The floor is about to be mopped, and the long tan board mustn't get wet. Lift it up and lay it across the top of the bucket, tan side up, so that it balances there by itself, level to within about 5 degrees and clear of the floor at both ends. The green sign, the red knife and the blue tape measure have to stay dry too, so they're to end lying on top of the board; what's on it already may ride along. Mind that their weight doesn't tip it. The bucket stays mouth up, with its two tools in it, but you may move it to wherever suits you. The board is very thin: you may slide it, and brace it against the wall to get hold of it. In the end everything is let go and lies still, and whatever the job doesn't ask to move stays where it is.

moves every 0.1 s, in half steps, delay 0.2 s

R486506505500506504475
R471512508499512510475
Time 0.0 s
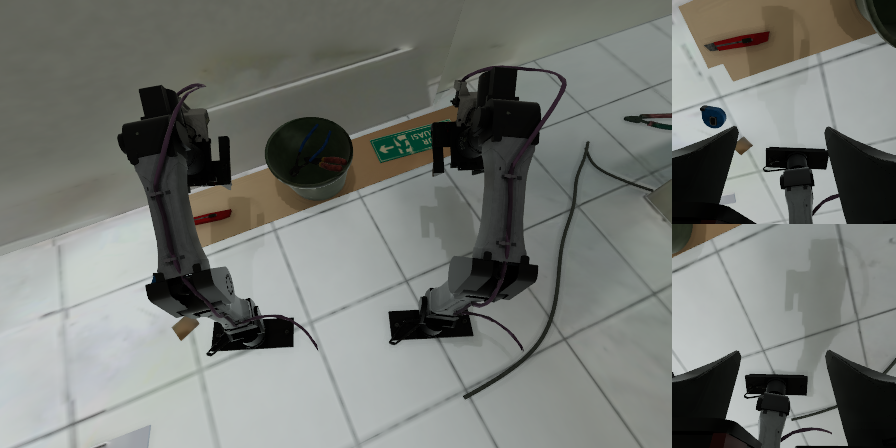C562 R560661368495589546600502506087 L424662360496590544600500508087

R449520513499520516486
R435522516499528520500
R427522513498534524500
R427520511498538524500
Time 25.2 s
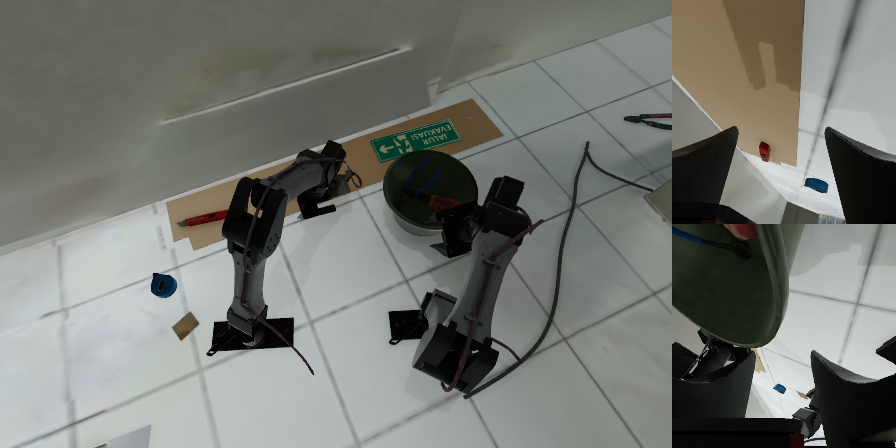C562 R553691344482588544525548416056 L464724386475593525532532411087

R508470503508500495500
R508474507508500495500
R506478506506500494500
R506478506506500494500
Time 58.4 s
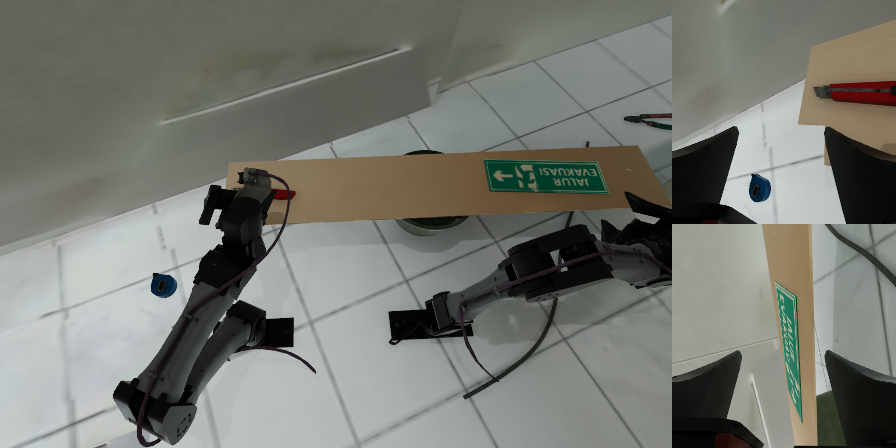C562 R663681355532533589491595469086 L429672357460524588581555521086

L457516483503488482500
L449522478503486480500
L459516481503488484500
L463520479505488484500
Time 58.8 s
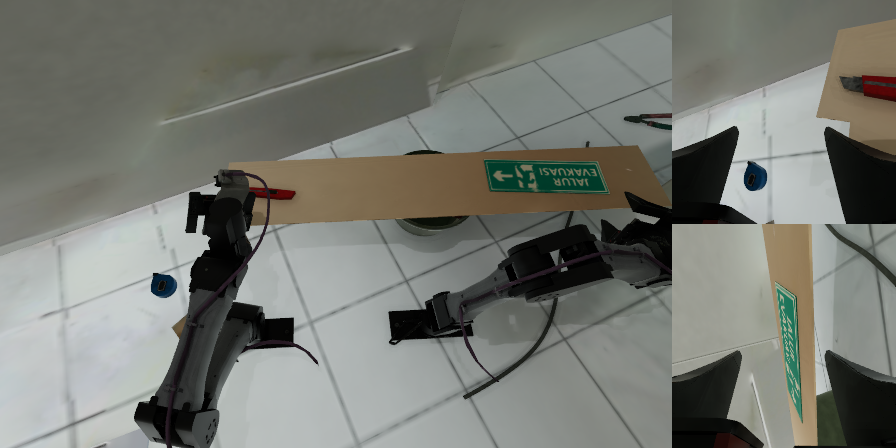C562 R663681355532533589491595469086 L418676353450528582582547534086

L457528477503486482500
L463522479503488486500
L465524478503488484500
L462532473503486482500
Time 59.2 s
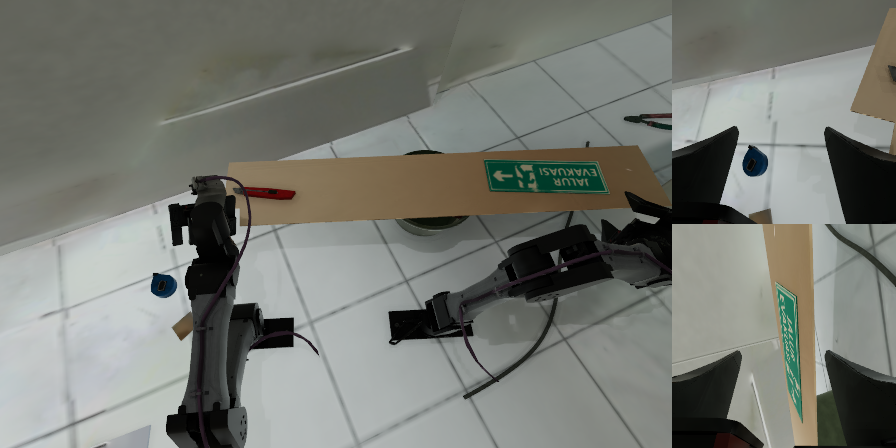C562 R663681355532532589491595469086 L408681349442532575580539546086

L467528478503488484500
L471534478503490484500
L468540474503488482500
L472536476503488484500
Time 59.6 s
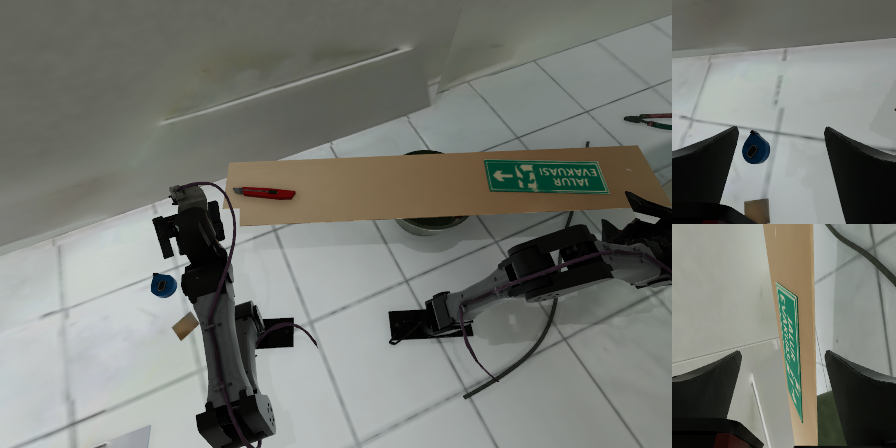C562 R663681355532532589491595469086 L402686344437537568577533554086

L471536478505490484500
L468542476505488482500
L471542478503490482500
L475546478503490480500
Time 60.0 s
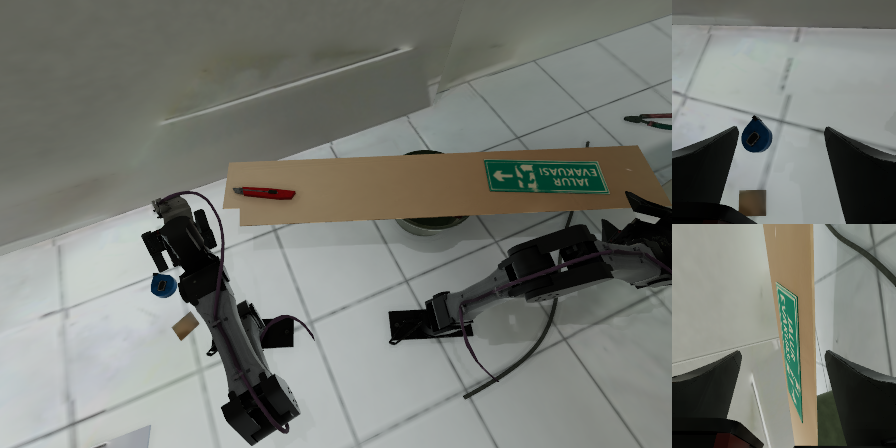C562 R663681355532532589491595469086 L394693338432542559572526565086

L472546474507490480500
L474544474507490482500
L478548472507492482500
L480546475507492482500
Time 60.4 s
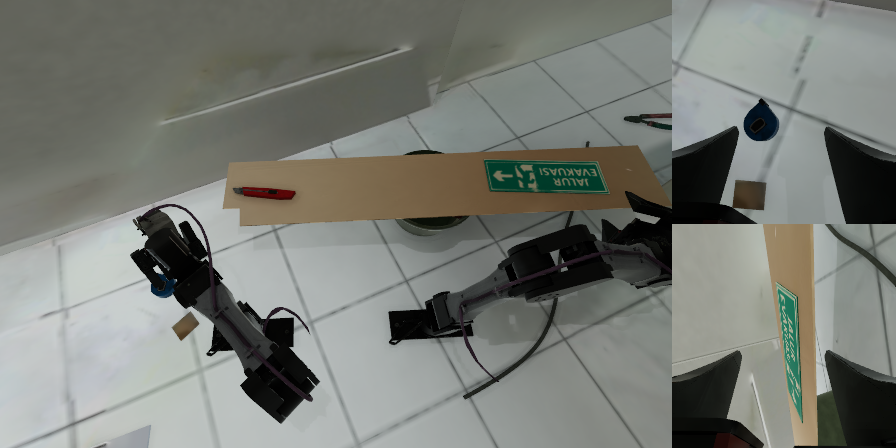C562 R663681355532532589491595469086 L388702331430550551566517573086

L480544473507492482500
L489526487507498488500
L493518491507500492500
L493514491508500495500
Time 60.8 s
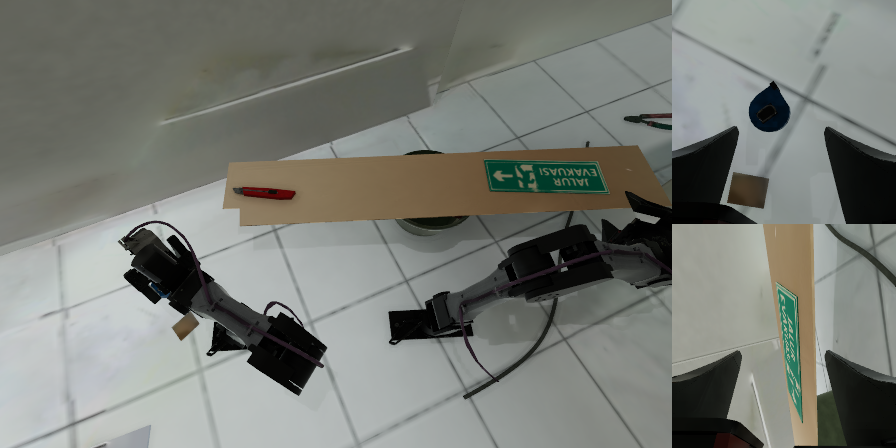C562 R663681355532532589491595469086 L384711326431557546560509579086

L491518487506498494500
L493516489506500494500
L494510494504502496500
L494506496504502498500
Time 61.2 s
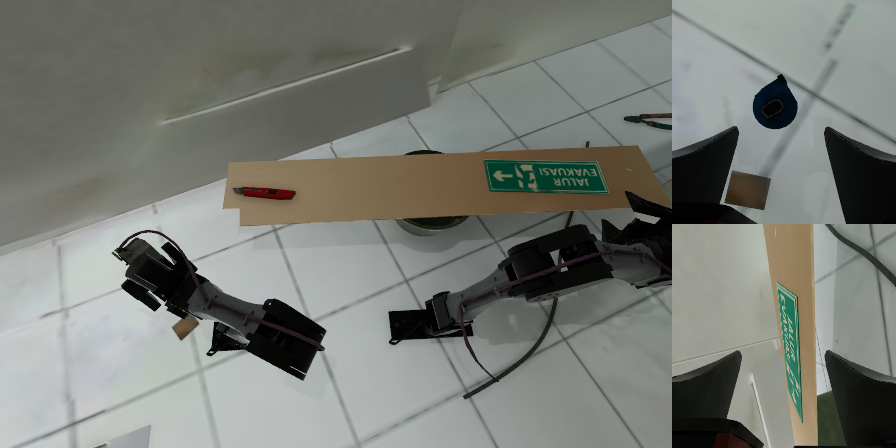C562 R663681355532532589491595469086 L382714323432558544557504582086

L494506498504502500500
L494506496504502500500
L496506494504502498500
L496502496
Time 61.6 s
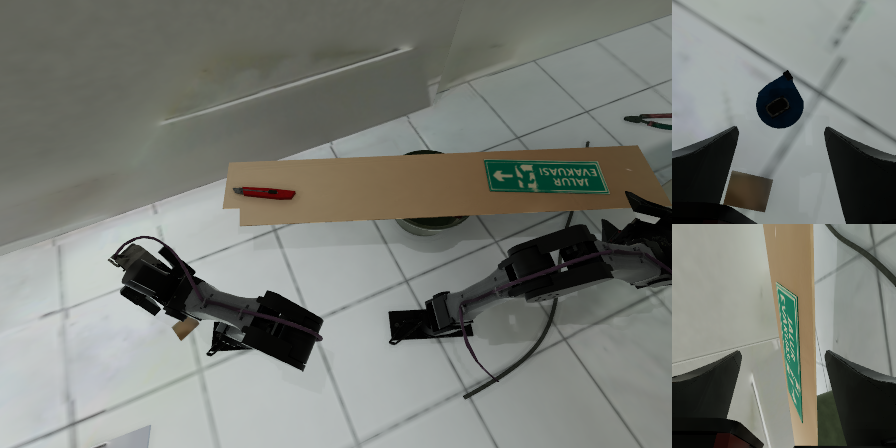C562 R663681355532532589491595469086 L381717321433560544555501584086

hold
L500494504502506504500
L500494504500506504500
L498494504500506504500
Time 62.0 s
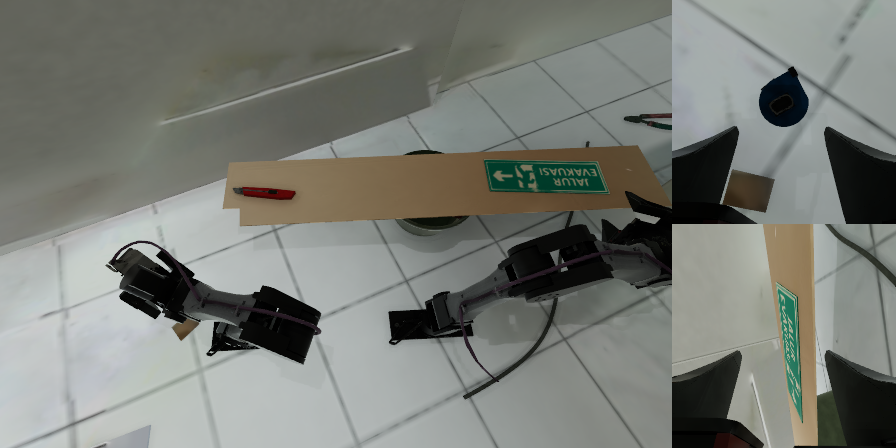C562 R663681355532532589491595469086 L381718320433560544554499584086

L498494504
L498494502
hold
hold
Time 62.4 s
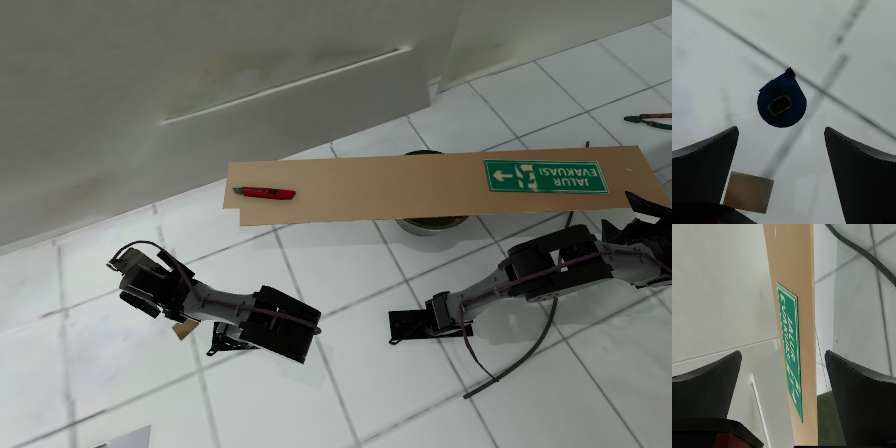C562 R663681355532532589491595469086 L381717321434560545556499583086

hold
L494508504
L487518507
L483538511
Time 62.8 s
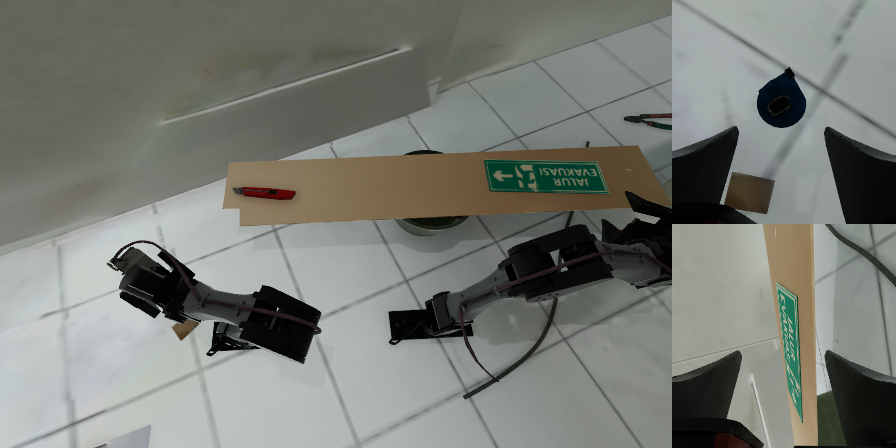C562 R663681355532532589491595469086 L380717321433559546557500582086

L485556513498498494500
L485560515498498494500
L487560515499498492500
L485556515498496494500
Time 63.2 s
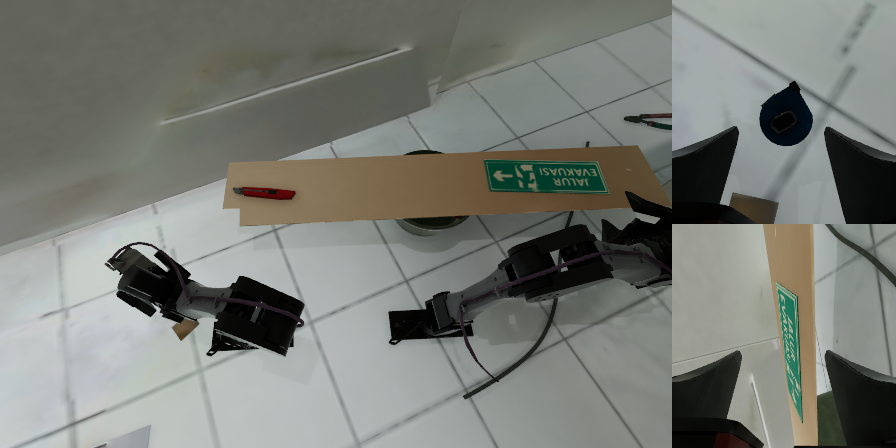C562 R663681355532532589491595469086 L375723323433558546557501582086

L485558515498496494500
L495542508496496494460
L506526500497496492460
L504508500498496496460
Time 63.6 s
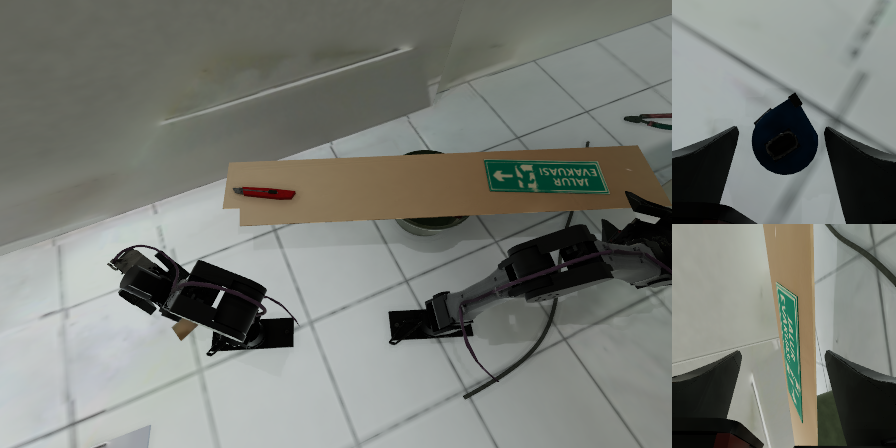C562 R663681355532532589491595469086 L371731326434559547558500582070

L504506500498496498460
L504506500498496498460
L504506500498496498460
L504484498
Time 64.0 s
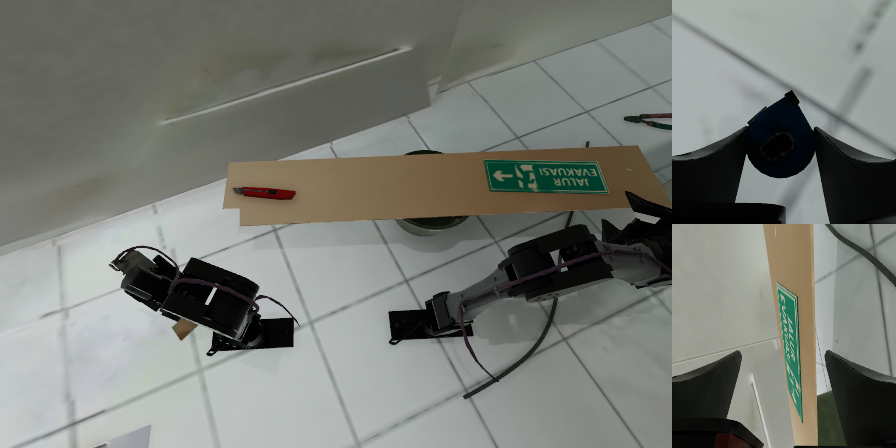C562 R663681355532532589491595469086 L372731326434559546557500582064

L504460498
L498422500
L483386507503498508490
L467390514507500517490
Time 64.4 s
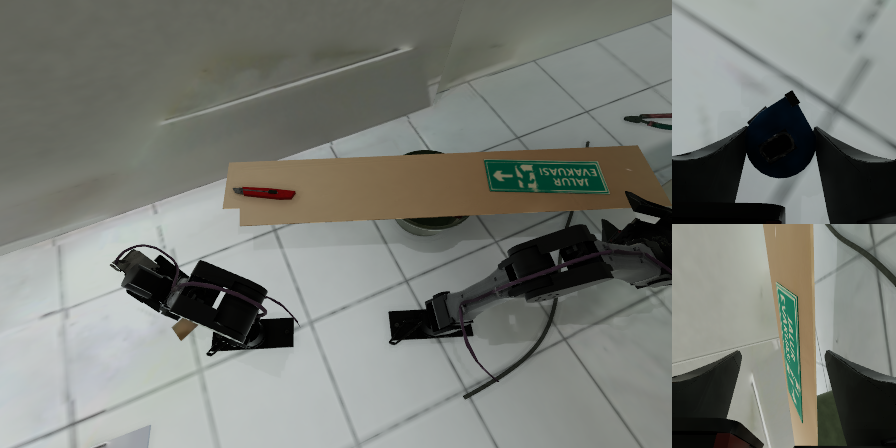C562 R663681355532532589491595469086 L376731324439566543556498583064

L459410519510500523490
L473446514507500515490
L483464509505500510490
L481464509505500510490
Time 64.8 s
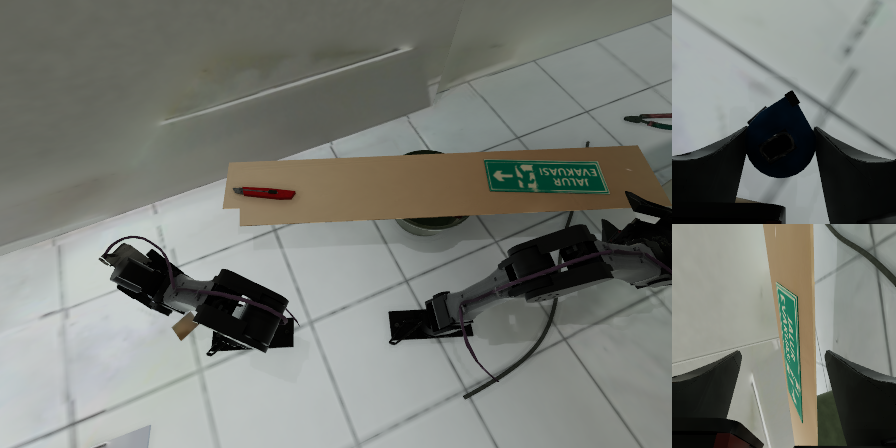C562 R663681355532532589491595469086 L374722324436564543555499583064

L481462509505502510490
L481464509505502510490
L485472507503502508490
L494486506
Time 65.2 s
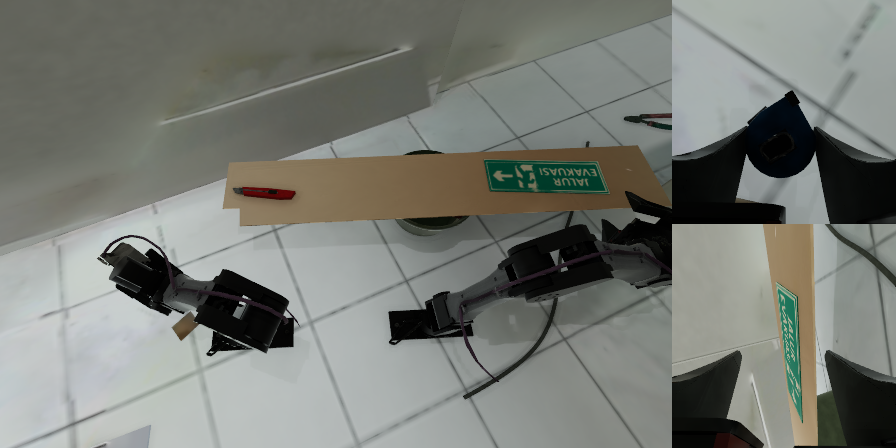C562 R663681355532532589491595469086 L373719325434562544555500583064

L498496504
hold
hold
hold
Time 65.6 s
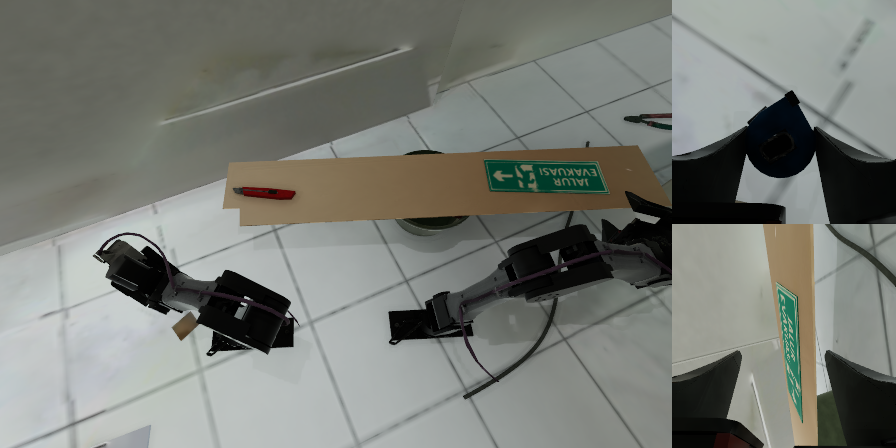C562 R663681355532532589491595469086 L372717325434560544555500583064

L515482521502506500490
L529464538502512500490
L550438560502520502490
L557422570504522504490
L565414573504520502490
L567414569504518500490
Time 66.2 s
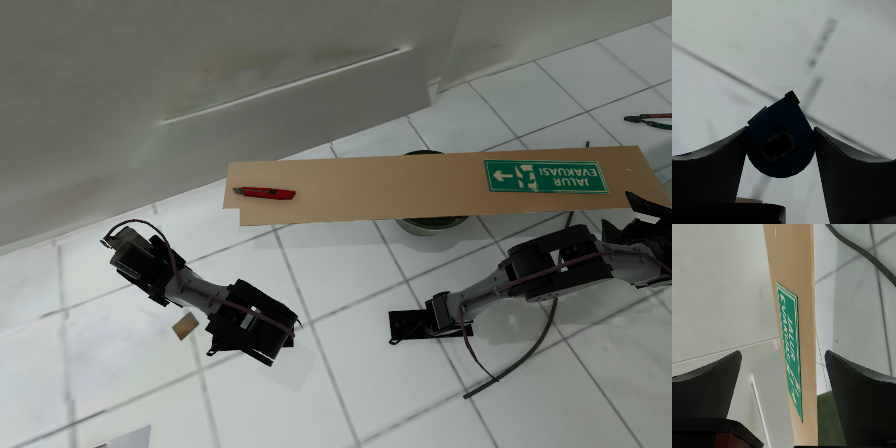C562 R663681355532532589491595469086 L380709335441560554567499574064

L572418563504518498490
L572420559504516496490
L578424556502516494490
L583426554501516492490
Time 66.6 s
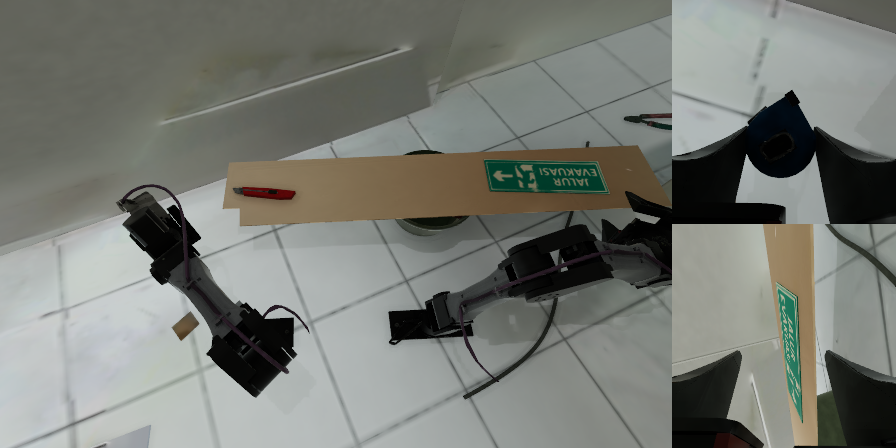C562 R663681355532532589491595469086 L395695348454560565580496560064

L575442543499514490490
L564460536497510490490
L558472530495506490490
L537486519495502492490
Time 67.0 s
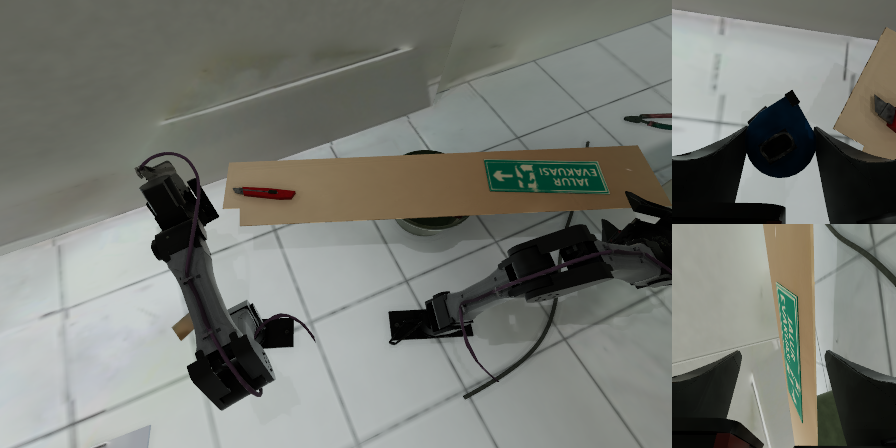C562 R663681355532532589491595469086 L410682357467561572588492547064

L539486519495502492490
L549488519491504491490
L566486529491508489490
L543492521493504491490
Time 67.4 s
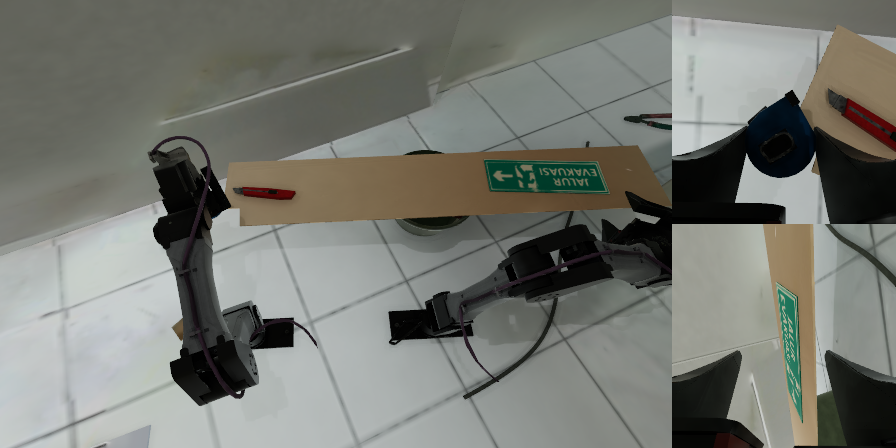C562 R663681355532532589491595469086 L422677362478565573592488538064

L543494519491502491490
L553496518489504491490
L570494525489508491490
L547498517490504493490
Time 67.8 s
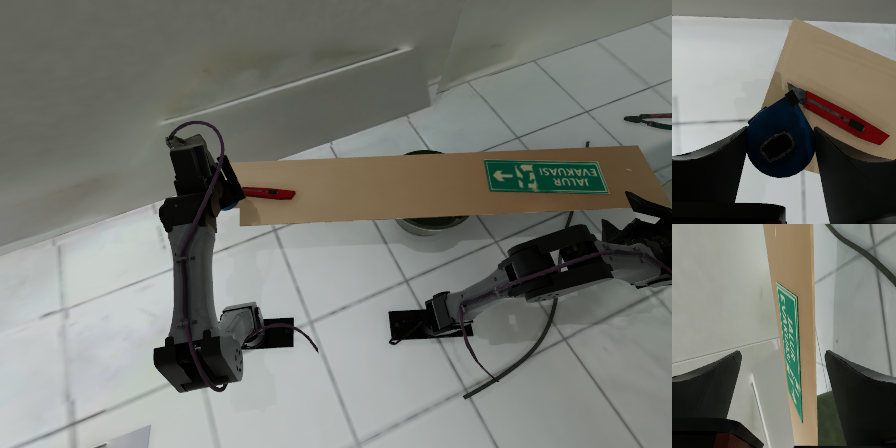C562 R663681355532532589491595469086 L433674366488569572594484531064

L547500517490502495490
L555502518488504495490
L571502523486508495490
L547504515488502497490
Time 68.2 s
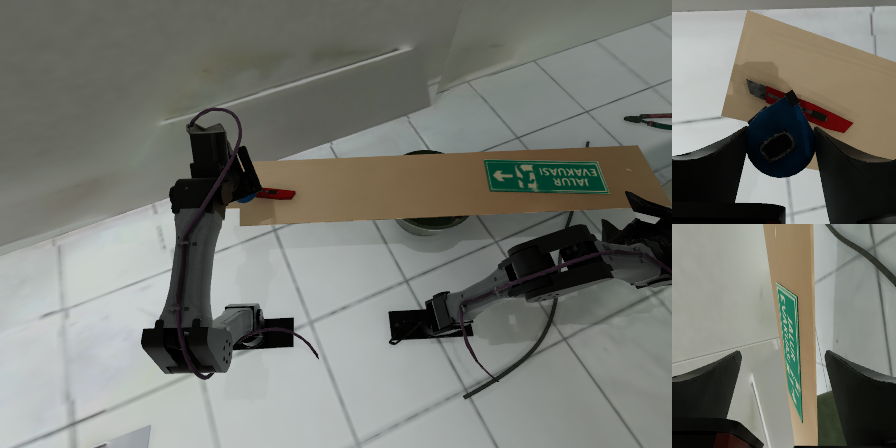C562 R663681355532532589491595469086 L443672368496571570595481525064

L547506515488502499490
L555504516488504501490
L571504521488508501490
L549510515490502501490
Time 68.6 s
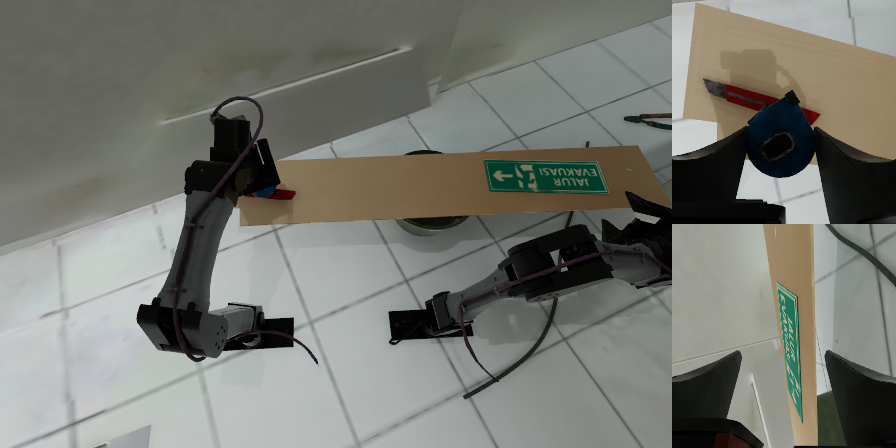C562 R663681355532532589491595469086 L454671371503575566596480518064

L547512513492502503490
L555510514492502505490
L571508517492506505490
L549512513492502505490
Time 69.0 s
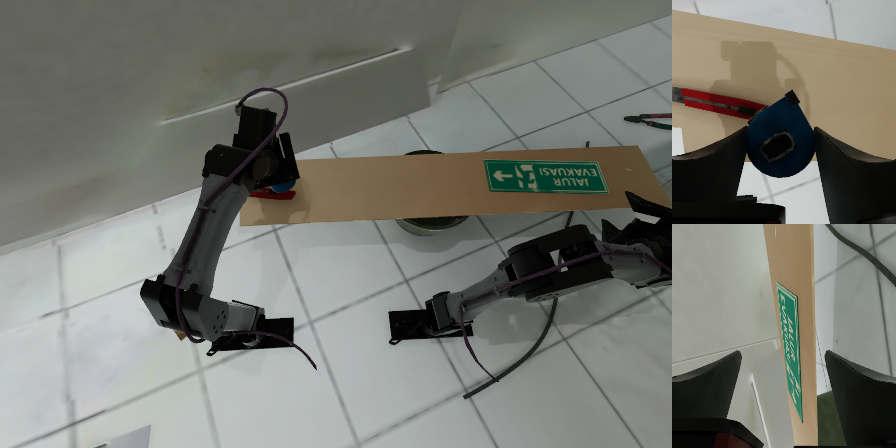C562 R663681355532532589491595469086 L466670373509577563597479511064

L547514513493502508490
L553512514495502510490
L571512517497506510490
L547516513495502510490
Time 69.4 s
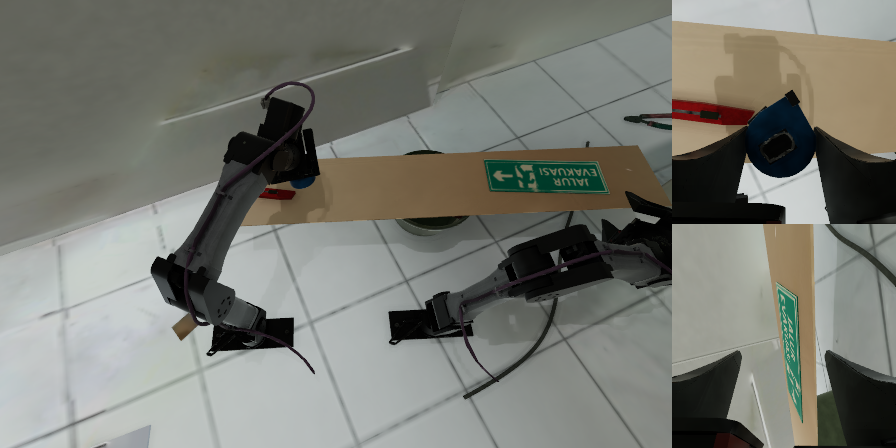C562 R663681355532532589491595469086 L478669375513578561598480505064

L545518511497502512490
L553514514499502512490
L571514515503506512490
L549518511501502512490
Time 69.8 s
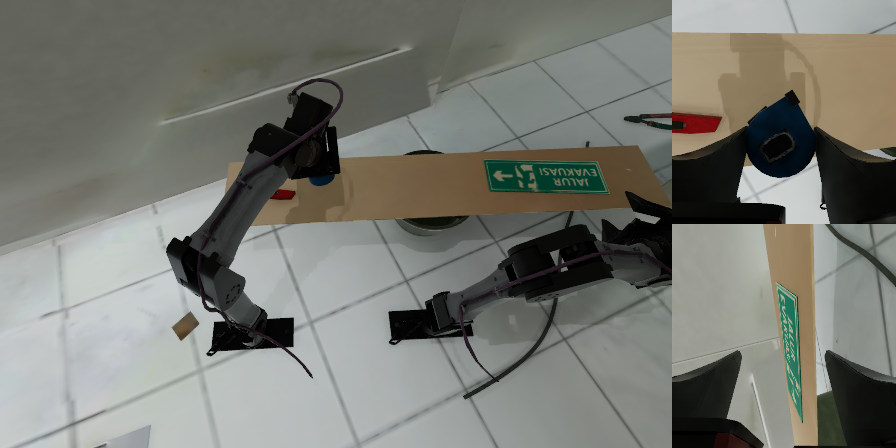C562 R663681355532532589491595469086 L490669377516579560598482498064

L547520513501500514490
L553516516505500514490
L569516517507504515490
L547522511505502514490
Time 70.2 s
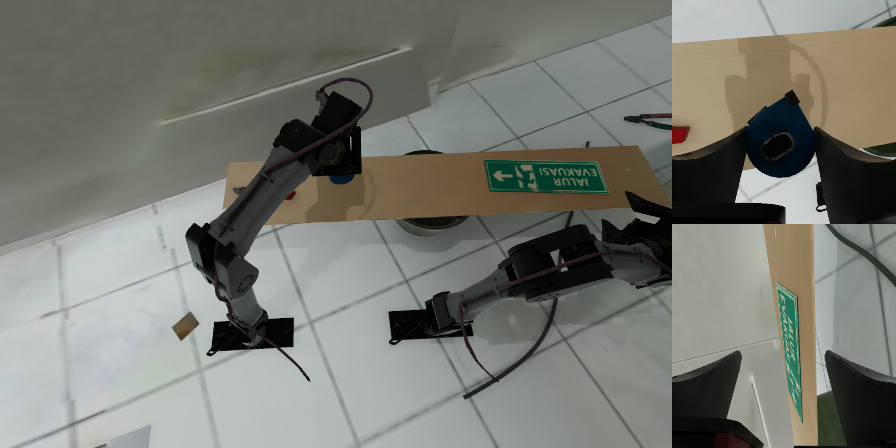C562 R663681355532532589491595469086 L502669378518578560598484491064

L547522513507500515490
L553518516511500513490
L569518517513502513490
L551520516511498513490
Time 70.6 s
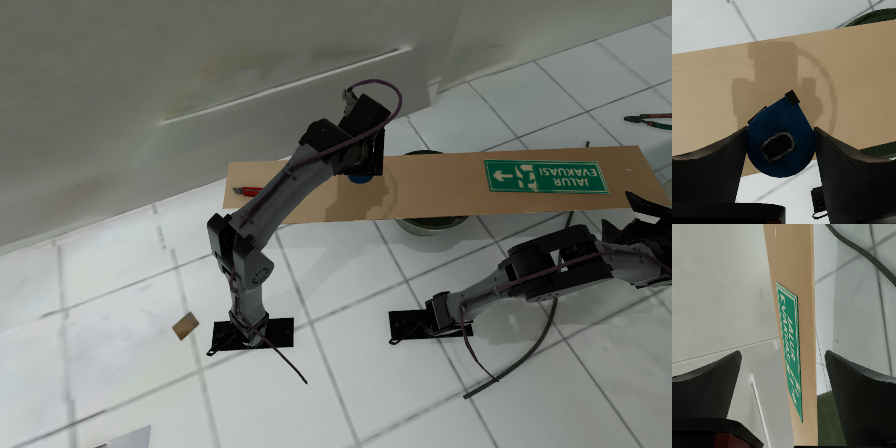C562 R663681355532532589491595469086 L513670378520576562598487484064

L551522518513498513490
L555520520515498511490
L571518519519500511490
L549522515513498513490
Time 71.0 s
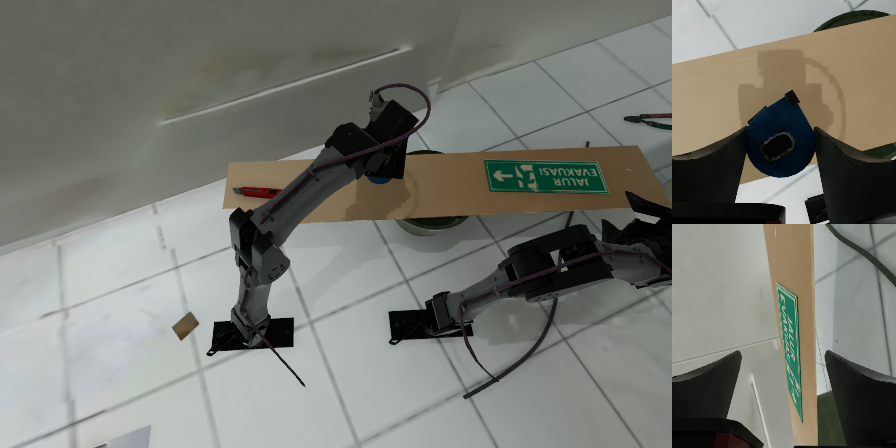C562 R663681355532532589491595469086 L525670379522573565597490479064

L549526515515498513490
L555524518519496511490
L569524519521498511490
L549528513517498513490
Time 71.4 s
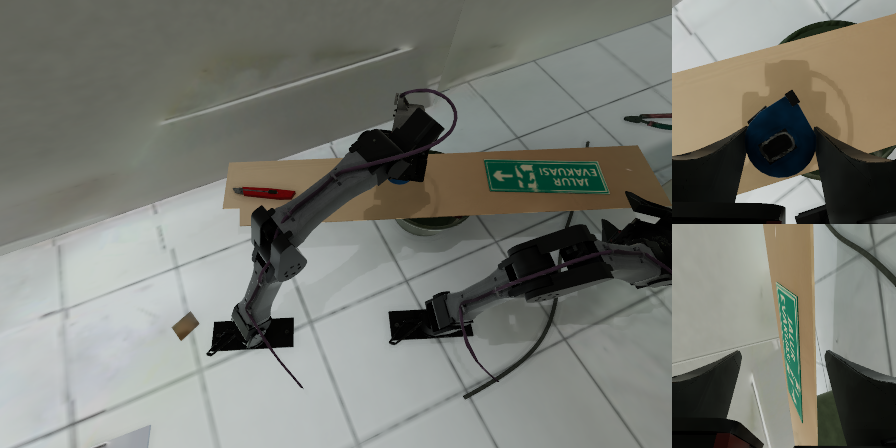C562 R663681355532532589491595469086 L537671380524568570597492475064

L543544515517498515490
L539554517517496515490
L523568516513494515490
L505584508507494519490
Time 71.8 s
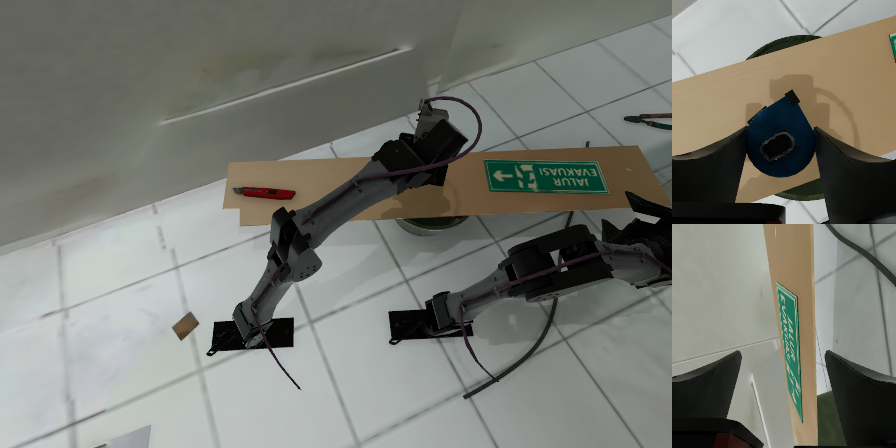C562 R663681355532532589491595469086 L548673380527561575596493472064

L487596507503492520490
L478590506503492518490
L476560504503494514524
L472528500503494514524
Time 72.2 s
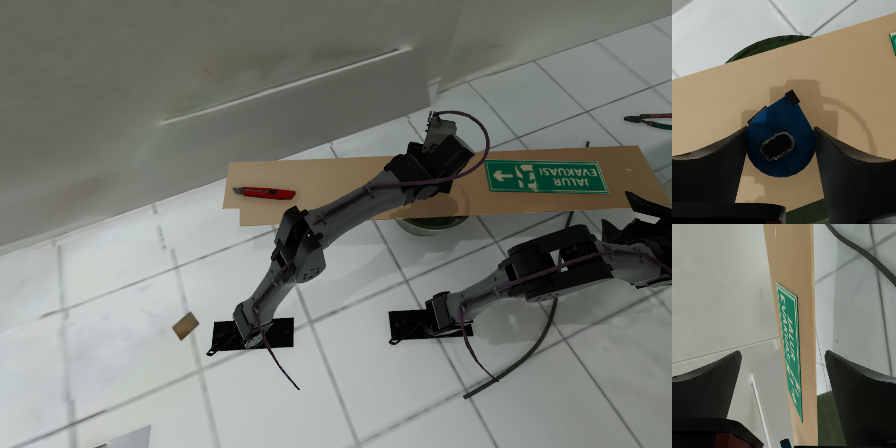C562 R663681355532532589491595469086 L553685381525560576596496472064

L476502500505494508521
L476500500503494508500
L476502498503494508500
L478504498503496508500
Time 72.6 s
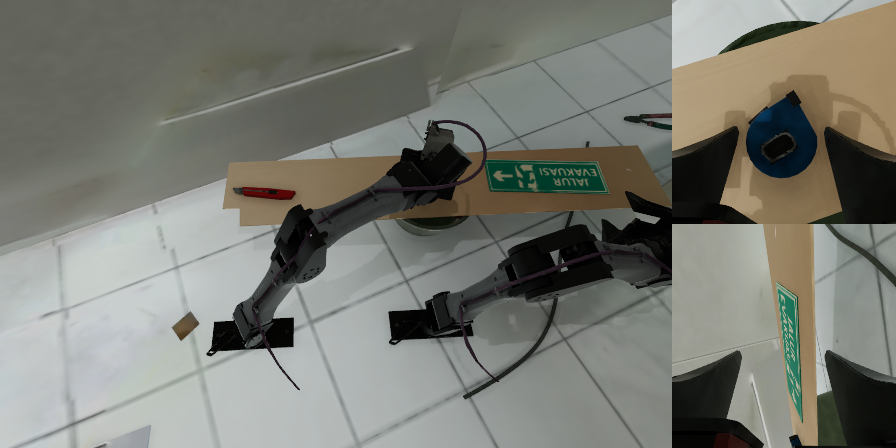C562 R663681355532532589491595469086 L552688381524560576596497472086

L480506499501496508500
L486494499501498508500
L492482499
L496452496
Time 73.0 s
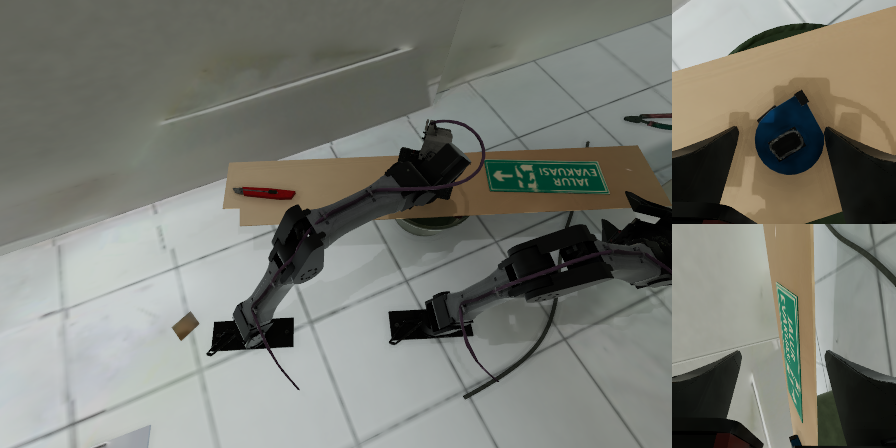C562 R663681355532532589491595469086 L549688381520560577597501474087

L500426496
L495418486504500494500
L488424473
L479428458
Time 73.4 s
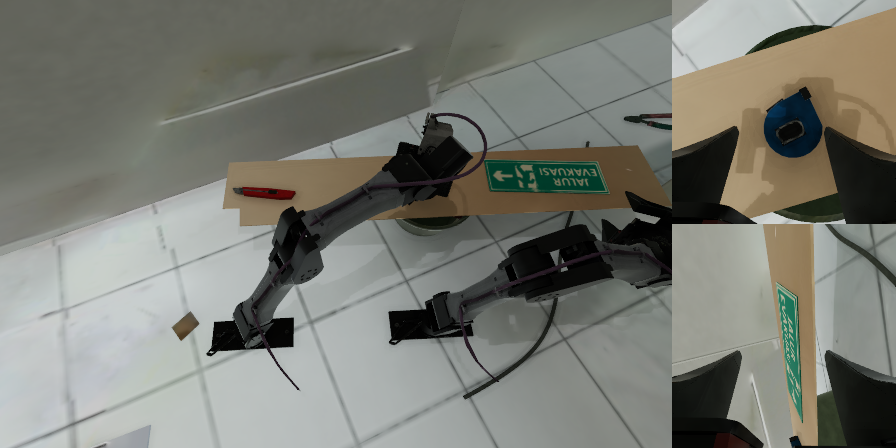C562 R663681355532532589491595469086 L547677379519560577597502474087

L477410456503500492500
L488420473505498488500
L499444490505496486500
L504478500503496490500
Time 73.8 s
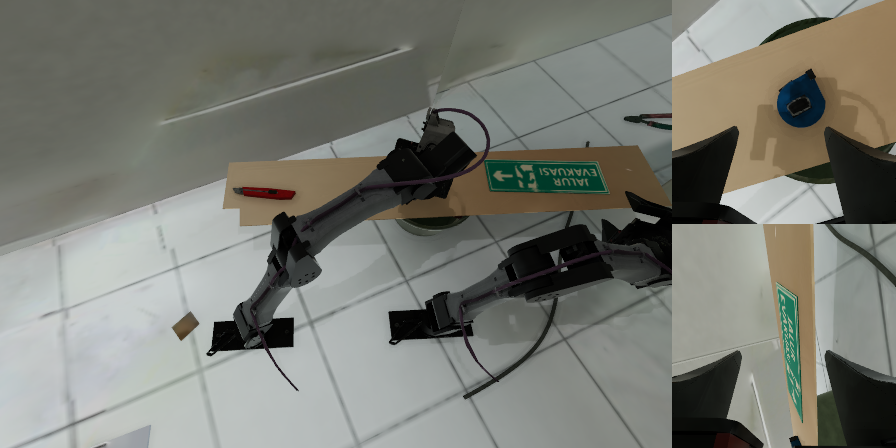C562 R663681355532532589491595469086 L542668372519561577596505472087

L504498500
L506500500
L504500500
L504500500
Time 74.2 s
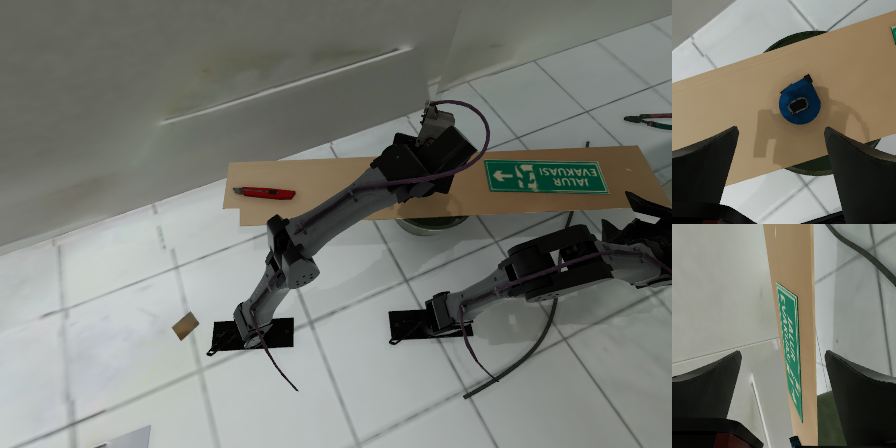C562 R663681355532532589491595469086 L542665372520560578596503473087

L504500500
L504500500
hold
hold
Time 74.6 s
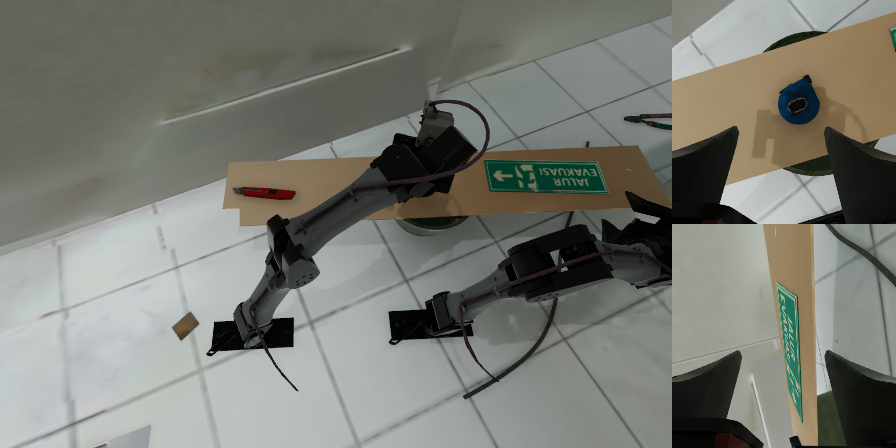C562 R663681355532532589491595469086 L542665372520560578597502474087

hold
hold
hold
hold
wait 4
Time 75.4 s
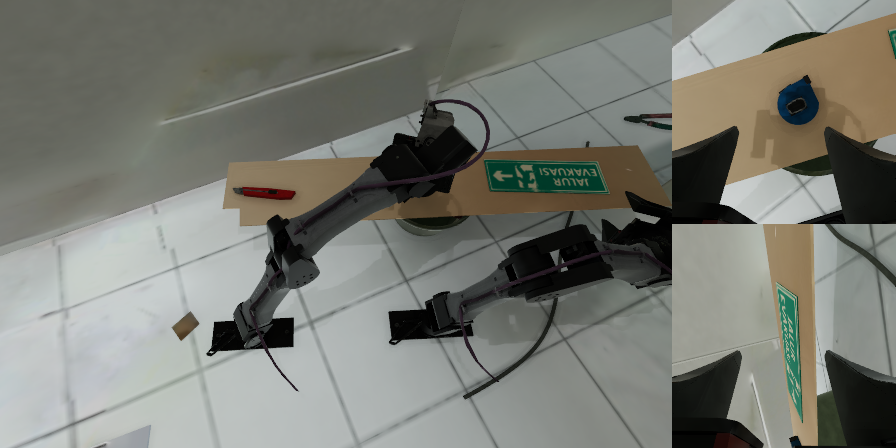C562 R663681355532532589491595469086 L542665372520560578597501474087

L502504500
L502504500
L502504500
L500504500
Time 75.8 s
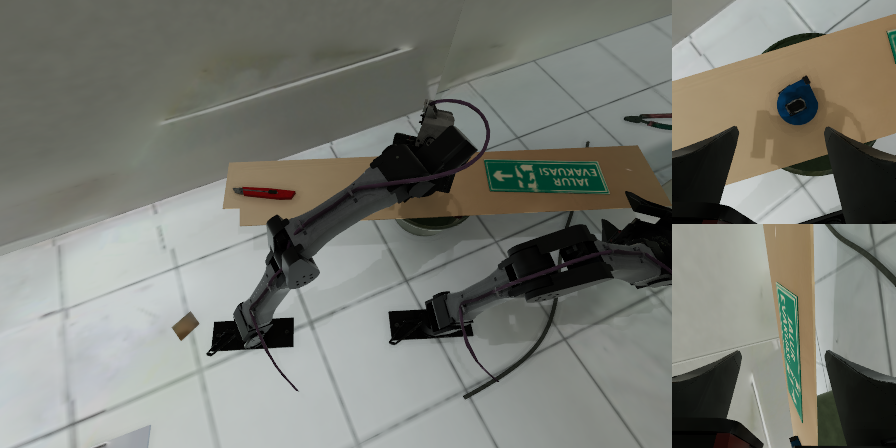C562 R663681355532532589491595469086 L542664372520559578597501474087

done
